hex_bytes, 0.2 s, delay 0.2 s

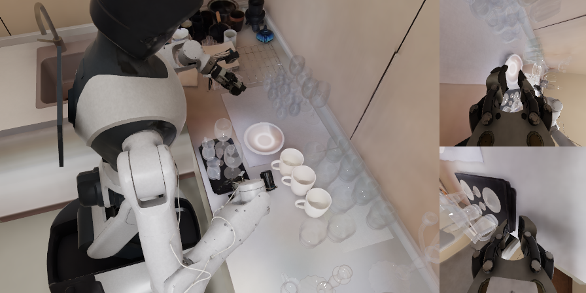R 55 1058 563, -18 82 55, 25 58 -77, 20. L 88 939 957, 83 50 -26, 35 -82 -46, 19. Camera 1083, 0 81 58, 100 0 0

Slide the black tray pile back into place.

804817813800800800D6A800800800800800800D58
